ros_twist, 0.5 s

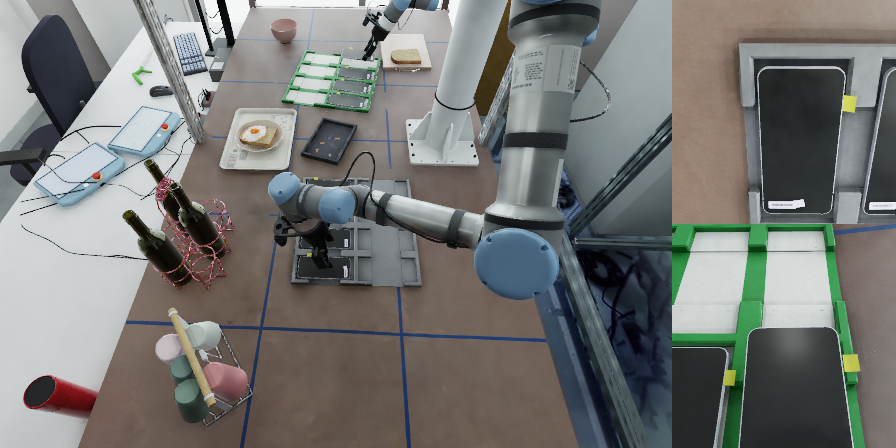R 294 -567 51, 47 -7 -88, -16 -99 0, 76. L 412 600 95, -32 0 -95, 0 -100 0, 88. Camera 369 1127 995, 3 -58 -82, -100 -4 -1

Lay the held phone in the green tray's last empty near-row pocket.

right_twist: {linear: {x: 0.000, y: 0.001, z: -0.007}, angular: {x: 0.00, y: 0.00, z: 0.00}}
right_gripper: {position: 0.036}
left_twist: {linear: {x: 0.008, y: 0.000, z: -0.013}, angular: {x: 0.00, y: 0.00, z: 0.00}}
left_gripper: {position: 0.088}
